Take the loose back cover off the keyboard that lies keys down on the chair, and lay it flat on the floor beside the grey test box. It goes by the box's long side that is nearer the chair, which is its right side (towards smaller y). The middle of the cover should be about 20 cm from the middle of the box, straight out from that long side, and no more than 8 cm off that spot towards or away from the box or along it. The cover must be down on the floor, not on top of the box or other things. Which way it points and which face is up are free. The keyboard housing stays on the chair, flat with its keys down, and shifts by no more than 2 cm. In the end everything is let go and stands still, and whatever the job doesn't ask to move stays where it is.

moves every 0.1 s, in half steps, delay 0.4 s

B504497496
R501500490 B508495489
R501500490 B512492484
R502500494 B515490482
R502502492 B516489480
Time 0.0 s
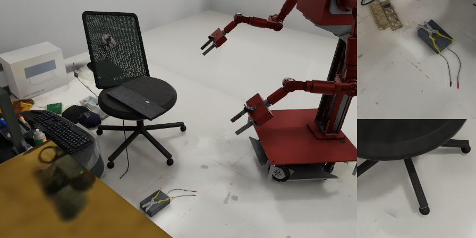C534 R542707753427568493493503600094e664666766 L566719552426567494493501600094e691668556 E500550

R500500494 B516489480
B515490480
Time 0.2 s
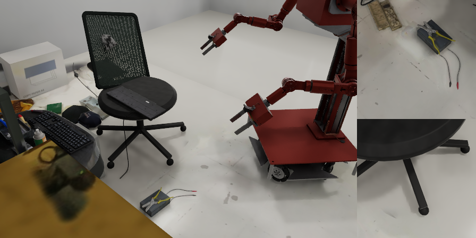C534 R541707755427568494494503600094e664666766 L565719553426567494494501600094e690668557 E500550

B515490480
B515490480
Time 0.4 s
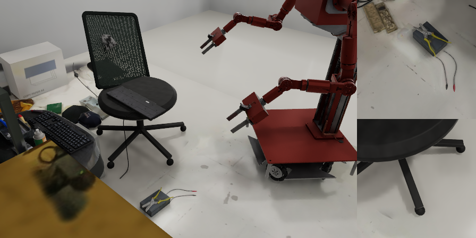C534 R541707760427568495496503600094e664666769 L559719558426567496496501600094e685668559 E500550

B515490480
B516489480
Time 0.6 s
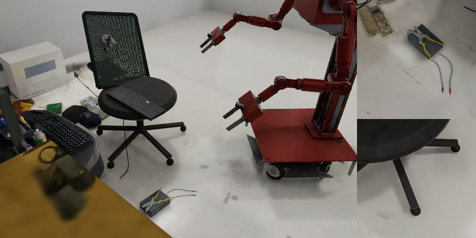C534 R541707763427568497498503600094e664666770 L556719561426567497497501600094e681668560 E500550

B516489481
B516489480
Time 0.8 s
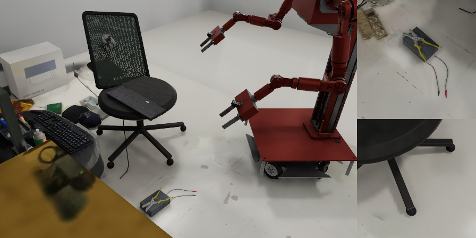C534 R541707768427568498500503600094e664666772 L552719565426567499499501600094e677668561 E500550

B516489480
B515490480
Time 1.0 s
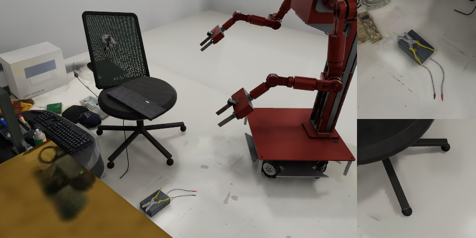C534 R541707773427568500502503600094e664666775 L547719571426567501502501600094e672668563 E500550

B515490480
B515490480
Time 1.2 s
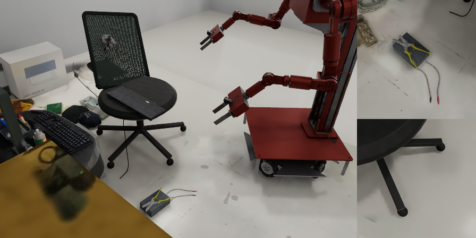C534 R540707777427568501504503600094e664666776 L543719575426567502504501600094e668668565 E500550

B515490480
B516490480
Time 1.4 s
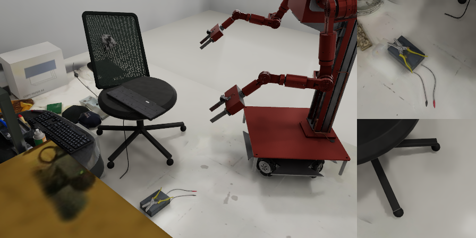C534 R541707782427568503506503600094e664666778 L539719579426567504506501600094e664668567 E500550

B516490480
B516489480
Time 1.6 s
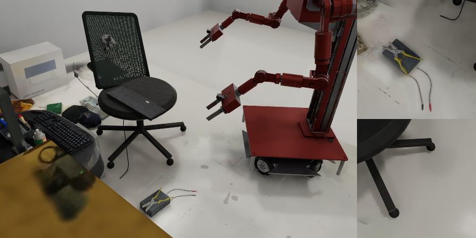C534 R541707786427568504508503600094e664666780 L535719584426567505508501600094e660668569 E500550

B515489480
B515489480
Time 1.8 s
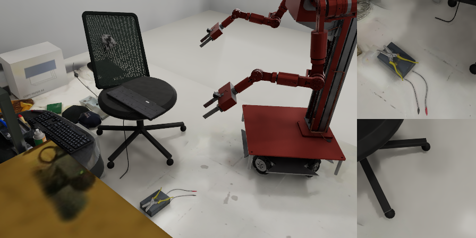C534 R541707790427568505510503599094e664666782 L532719587426567506509501600094e657668571 E500550

B515490480
B515490481
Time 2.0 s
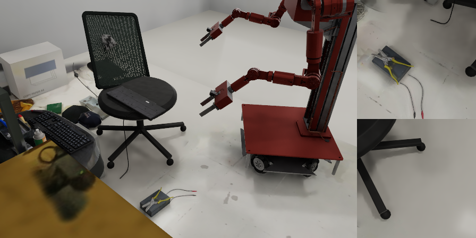C534 R542707794427568507512503599094e665666784 L529719592426567508511501599094e653668573 E500550

B516490480
B516490480
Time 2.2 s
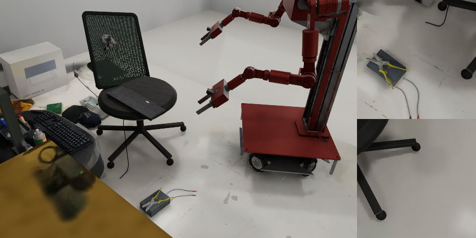C534 R542707798427568508514503599094e665666786 L525719596426567509513501599094e649668575 E500550

B516490480
B516489480
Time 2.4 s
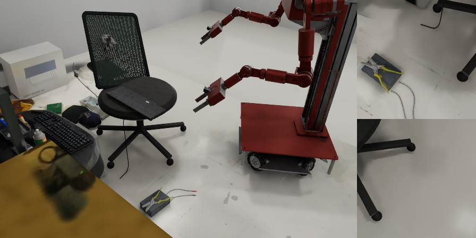C534 R543707803427568510516503599094e665666788 L522719601426567511515501599094e645668577 E500550

B515489480
B515489480
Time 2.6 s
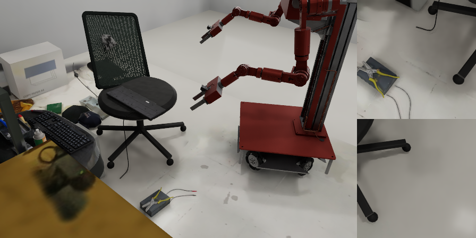C534 R544707808428568512518503598094e666666790 L518719607427567513518501598094e640668580 E500550

B515490480
B516490480
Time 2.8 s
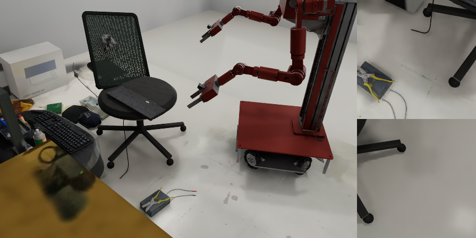C534 R544707812428568513520503598094e666666792 L514719612427567514520501598094e636668583 E500550

B516490480
B516490480
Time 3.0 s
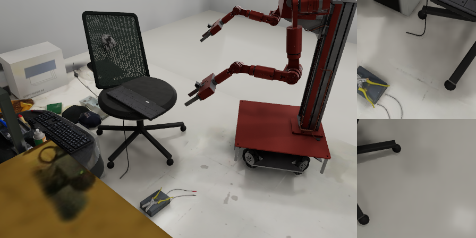C534 R545707817428568515522503597094e666666794 L511719617427567516522501598094e632668585 E500550

B516490481
B515490481
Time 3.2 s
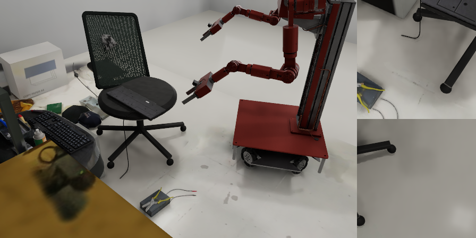C534 R546707821428568516524503597094e667666795 L508719622427567517524501597094e629668588 E500550

B515490480
B515490480
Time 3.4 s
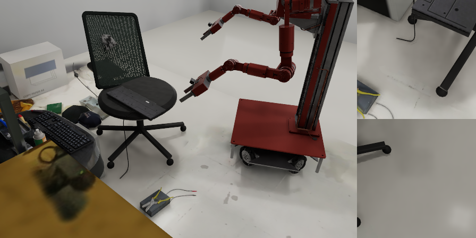C534 R547707824429568517526503597094e667666797 L506719626428567518525501597094e626668590 E500550

B516490480
B516490480
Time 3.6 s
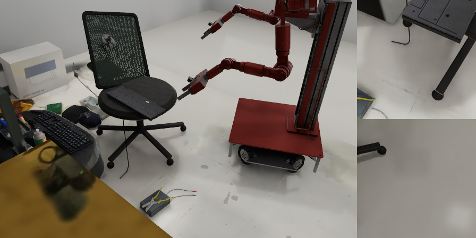C534 R548707828429568518527503596094e668666799 L503719631428567520527501596094e622668592 E500550

B516490480
B516489480
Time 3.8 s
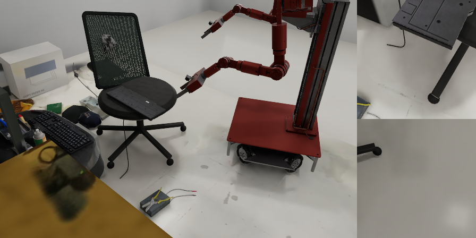C534 R549707833429568520529503596094e668666800 L500719636429567521529501596094e619668595 E500550

B515489480
B515489480
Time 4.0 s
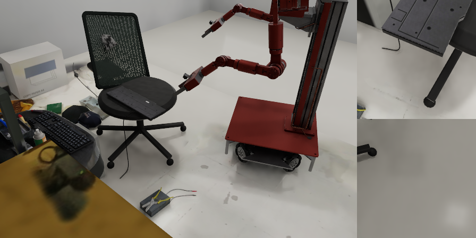C534 R551707838430568522532503595094e669666803 L497719642429567523531501595094e614668599 E500550

B515490480
B516490480
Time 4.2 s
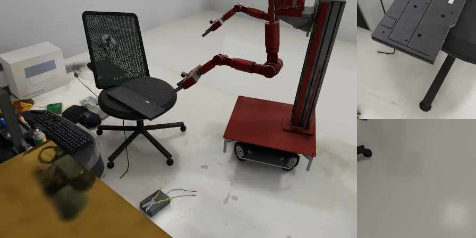C534 R552707841430568523533503594094e670666804 L495719646429567524533501594094e612668601 E500550

B516490480
B516490480
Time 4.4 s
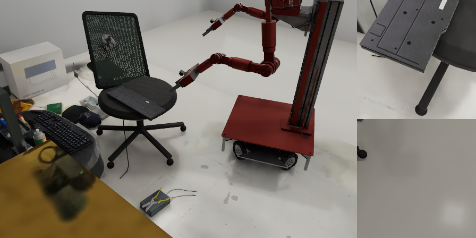C534 R553707845431568524535503594094e670666806 L493719652430567525535501594094e608668604 E500550

B516490480
B516490480
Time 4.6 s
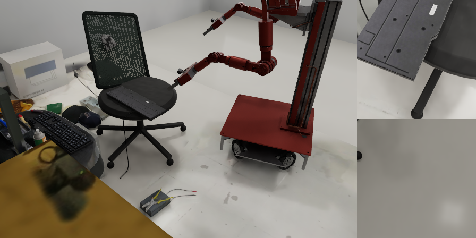C534 R555707850431568526537503593094e671666808 L490719659431567527537501593094e604668608 E500550

B515490480
B515490480
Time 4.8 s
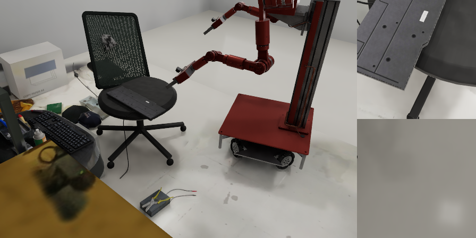C534 R557707854432568527539503592094e672666810 L488719664431567528539501592094e601668611 E500550

B515490480
B516490480
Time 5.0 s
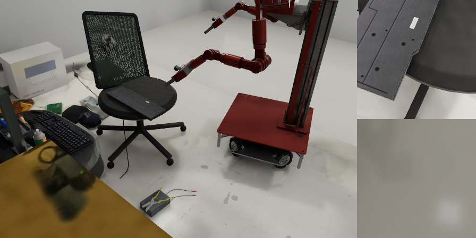C534 R558707858432568529541503591094e673666812 L485719669432567530541501591094e598668614 E500550

B516490480
B512493486
